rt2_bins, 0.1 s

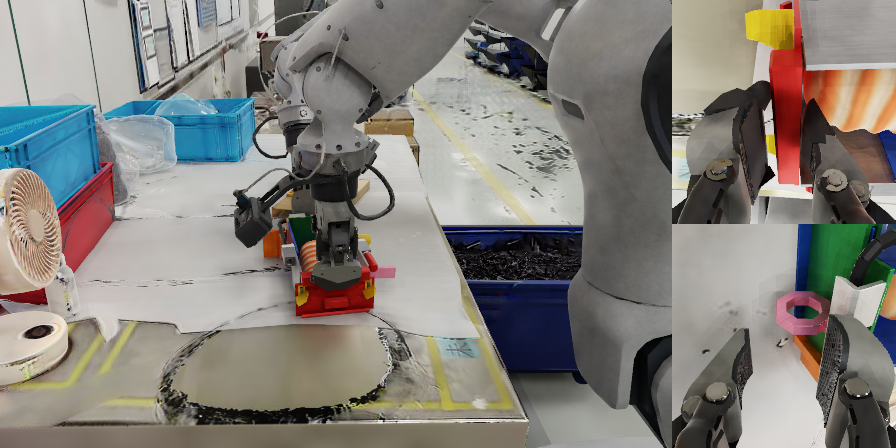R 475 -106 52, -8 47 -88, -15 86 48, 38. L 437 128 58, 0 -3 -100, 17 -99 3, 14. Camera 447 791 400, -2 -93 -38, -100 2 0

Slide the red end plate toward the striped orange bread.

0 127 130 128 128 128 128 178 128 128 128 128 128 128 255
